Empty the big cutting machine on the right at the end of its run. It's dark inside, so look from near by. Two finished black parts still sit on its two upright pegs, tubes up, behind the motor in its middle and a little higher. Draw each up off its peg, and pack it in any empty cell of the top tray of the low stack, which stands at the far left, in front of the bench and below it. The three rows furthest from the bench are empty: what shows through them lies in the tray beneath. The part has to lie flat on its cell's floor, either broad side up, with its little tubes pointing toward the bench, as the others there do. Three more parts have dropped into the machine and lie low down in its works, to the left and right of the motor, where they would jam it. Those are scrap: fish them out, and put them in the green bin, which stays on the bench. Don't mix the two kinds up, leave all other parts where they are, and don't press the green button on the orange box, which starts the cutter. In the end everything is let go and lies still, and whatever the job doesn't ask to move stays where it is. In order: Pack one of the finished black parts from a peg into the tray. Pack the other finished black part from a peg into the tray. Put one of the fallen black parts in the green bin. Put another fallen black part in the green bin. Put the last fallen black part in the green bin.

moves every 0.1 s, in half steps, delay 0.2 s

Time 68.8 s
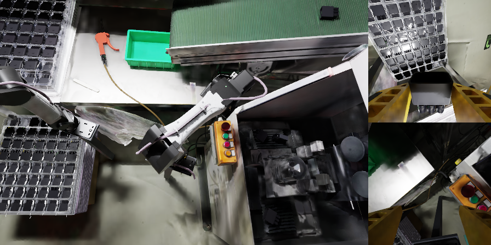C571 R552693338508592538577518439076 L334726286472595513406470515050

R514502483493530511500 L485554446495494491490
R515502481493534511500 L484568442495492489490
R512504484494528508500 L495556458496494489490
R511504482494528508500 L496556459496494489490
R514502483492530509500 L490562455495492489490
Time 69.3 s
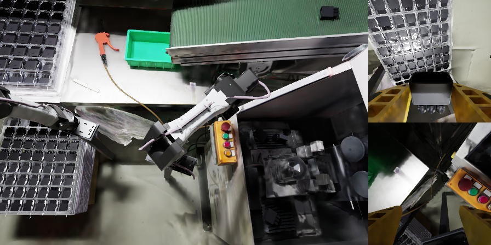C571 R555694337509594534564520426076 L329737276478597510403477512050

R517502480492534509500 L490576449494492487490
R514502483494528508500 L501564464498492488490
R513504481494528508495 L504564465498492488490
R513504481492530509495 L500568460496490489490
R514504479492534509500 L499580456495490489490
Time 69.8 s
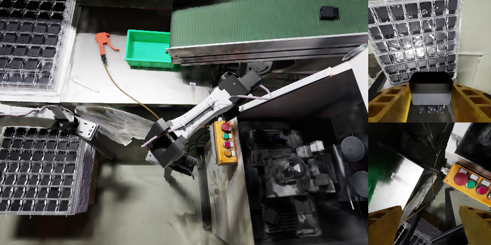C571 R557694335510595529550520416075 L326749268485599507402484511050

R511502482494528506500 L508568470496490489490
R511502482494528506500 L513570473498490488490
R513502481492530507500 L509574468496490489490
R516504478492534507500 L510586465496490489490
R512504479494528506500 L518572478498490488490
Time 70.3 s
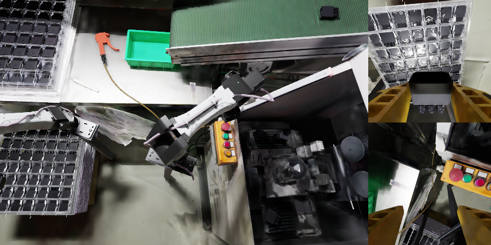C571 R560694333510596525534520408072 L324762262489599505401489509050

R512504479494530506500 L519572479498490488490
R512502479492532507500 L516576476496490489490
R514502479492534507500 L516590472496490489490
R511504480491528505500 L524576484498490488490
R512504479491528505500 L527576485499490490490
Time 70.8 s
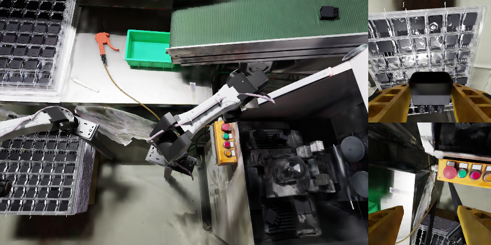C571 R562694331510598520517518403072 L324776257494600503400494507050

R514502477491532505500 L522576483498492492490
R518502476491534505500 L521588479498492492490
R514502479492528502500 L528574489500492492490
R518504478492530502500 L529578493500494492490
R522504476491532505500 L526580490498494494490
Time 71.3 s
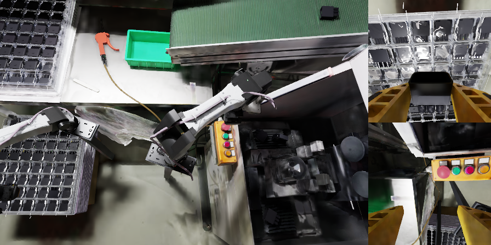C571 R565694329510598514499514401072 L325792253498600501400498504050

R527504473491534505500 L526592488498494494490
R522504476491528505500 L530576497502496493490
R533504473490534503500 L528546502502496493490
R549504468489542504500 L518520498
R567510460487550506500 L511508495
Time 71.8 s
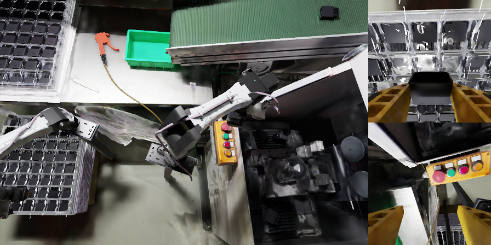C571 R569694327510599510481512403072 L328806252500600501400500502050

R577514457487552506500 L514510498
R558512463489540504500 L517512501
R555518468489532504500 L517512501
R561522473487526504500 L516512503
R573532471485528507500 L514510506
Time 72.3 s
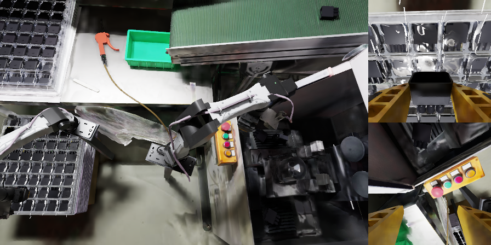C571 R583696322509600502454506411072 L327807251500600501400500502050

R551530476487520506500 L511508507
R548534479489514505500 L508504506
R554536485489510504500 L508504506
R561546487487510504500 L506504506
R546546486487508506500 L506504506
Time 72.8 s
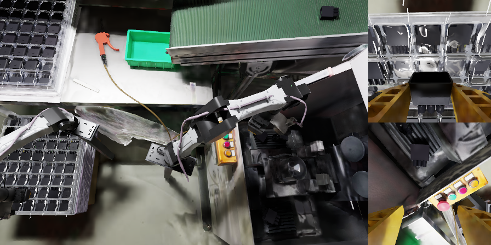C571 R596701320507600496443501418072 L328807251501600500400501502050

R538540486489506505500 L504502505
R534532487490504503500
R532532488490502503500
R526532488490502503500
R521528487490502503500
